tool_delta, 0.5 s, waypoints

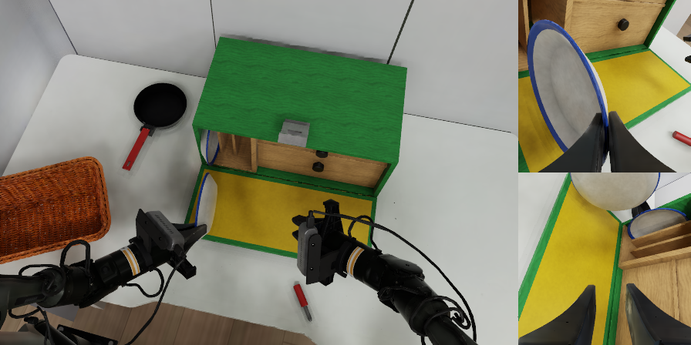R 76 822 270, -64 51 57, 0 -75 66, 24. L -115 841 275, 76 37 54, 64 -29 -71, 3. Camera 990, 0 91 42, 100 0 0

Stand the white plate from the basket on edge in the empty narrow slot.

R500500500500500500499 L509488521493506504497
